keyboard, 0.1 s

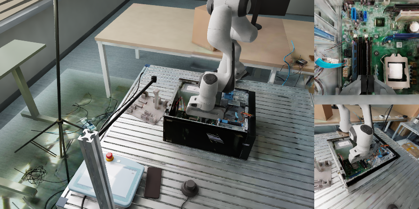R 259 941 966, 1 100 -1, -96 1 29, 3. Camera 988, 0 65 76, 100 0 0

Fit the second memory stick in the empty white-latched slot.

> z15
